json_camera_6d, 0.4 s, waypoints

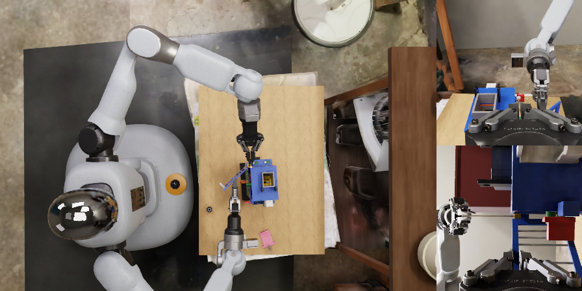R 61 133 1726, 2 -100 1, -3 1 100, 10. L 114 67 1642, 5 88 48, -100 7 -2, 4. Camera 1992, 2 -1 -100
{"right": {"position": [0.061, 0.133, 1.726], "rotation": [1.000, 0.019, 0.025, -0.025, 0.006, 1.000], "gripper": 0.010}, "left": {"position": [0.114, 0.067, 1.642], "rotation": [0.051, 0.478, -0.877, -0.997, 0.072, -0.019], "gripper": 0.004}}

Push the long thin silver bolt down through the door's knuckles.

{"right": {"position": [0.061, 0.133, 1.727], "rotation": [1.000, 0.019, 0.018, -0.018, 0.008, 1.000], "gripper": 0.000}, "left": {"position": [0.113, 0.065, 1.652], "rotation": [0.059, 0.484, -0.873, -0.997, 0.075, -0.025], "gripper": 0.000}}
